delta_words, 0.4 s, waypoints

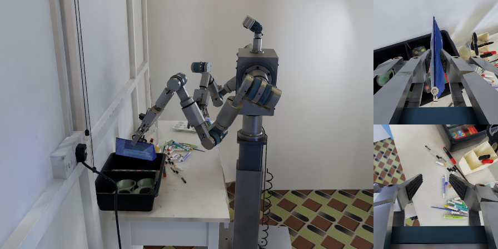R 43 701 1869, -21 82 -53, -92 1 38, 64. L -243 671 1610, -53 82 22, 36 -1 93, 20. Camera 880, 0 34 94, 100 0 0

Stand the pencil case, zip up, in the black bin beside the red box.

R right 1 down 1 near 1 open 2 L left 7 down 11 away 41 ccw 18 close 11
